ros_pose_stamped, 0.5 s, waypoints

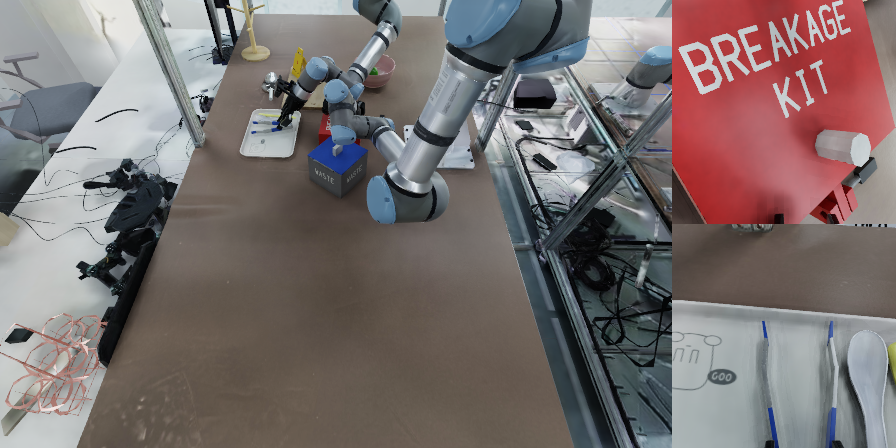R 658 -97 36, 57 4 -82, 8 -100 0, 42. L 322 -17 98, -29 -50 -82, -42 -70 58, 29. Camera 377 1125 1005, 2 -58 -81, -100 -3 0
right_pose: {position: {x: 0.6582, y: -0.0972, z: 0.0358}, orientation: {x: -0.953, y: -0.036, z: -0.302, w: 0.012}}
right_gripper: {position: 0.0417}
left_pose: {position: {x: 0.3218, y: -0.0166, z: 0.0978}, orientation: {x: 0.919, y: -0.252, z: -0.077, w: 0.292}}
left_gripper: {position: 0.0294}

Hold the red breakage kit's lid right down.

right_pose: {position: {x: 0.6582, y: -0.0972, z: 0.0298}, orientation: {x: -0.953, y: -0.040, z: -0.301, w: 0.011}}
right_gripper: {position: 0.0415}
left_pose: {position: {x: 0.3218, y: -0.0166, z: 0.0978}, orientation: {x: 0.918, y: -0.252, z: -0.080, w: 0.296}}
left_gripper: {position: 0.0299}
